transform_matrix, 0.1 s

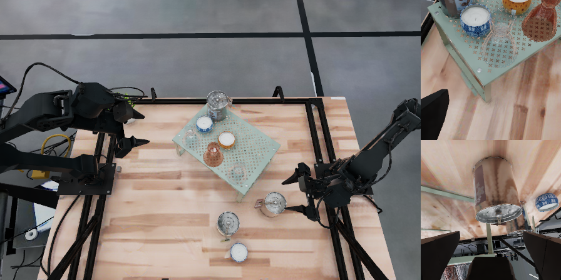R -86 -242 130, -6 75 -66, -99 3 12, 80. L 69 213 312, 20 -67 -72, -96 -28 -1, 79. Camera -255 10 934, 42 1 -91, 0 -100 0
right matrix: -0.108 -0.993 -0.057 -0.086 -0.664 0.029 0.747 -0.242 -0.740 0.118 -0.663 0.130; gripper: 0.080
left matrix: 0.190 -0.961 0.199 0.069 -0.693 -0.275 -0.666 0.213 0.695 -0.011 -0.719 0.312; gripper: 0.079

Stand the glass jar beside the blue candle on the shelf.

right matrix: 0.023 -0.999 -0.037 -0.100 -0.760 -0.042 0.648 -0.259 -0.649 0.014 -0.761 0.116
left matrix: 0.191 -0.961 0.200 0.069 -0.693 -0.276 -0.666 0.213 0.695 -0.011 -0.719 0.312; gripper: 0.080
